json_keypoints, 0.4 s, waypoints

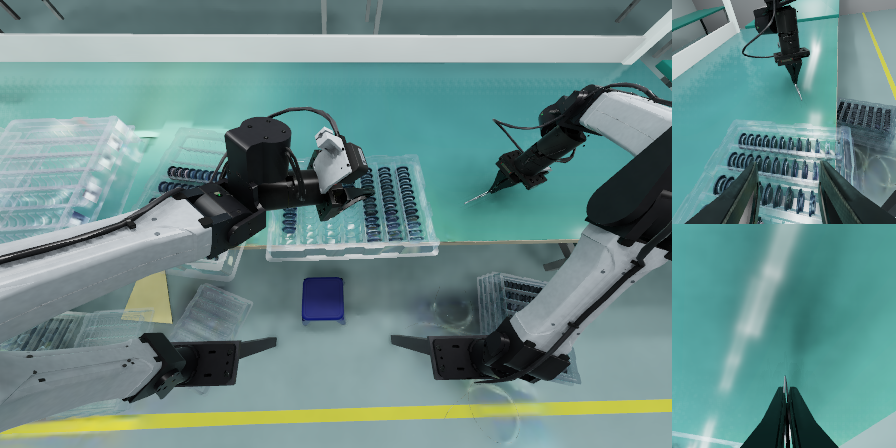R 399 -447 44, -4 17 -98, -91 -40 -3, 4. L 297 -54 221, 30 -91 -29, -95 -26 -15, 40. Camera 62 4 550, 42 -2 -91, -2 -100 1
{"right": {"points": [403.6, -467.3, 162.3, 410.0, -441.9, 44.6, 387.9, -451.6, 43.8]}, "left": {"points": [260.9, 55.4, 256.6, 268.1, -61.6, 217.0, 325.2, -45.7, 226.0]}}

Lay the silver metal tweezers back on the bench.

{"right": {"points": [403.9, -471.6, 134.8, 403.5, -448.5, 16.6, 385.3, -456.8, 16.7]}, "left": {"points": [260.6, 54.6, 257.4, 268.5, -62.1, 217.1, 325.5, -46.1, 226.5]}}
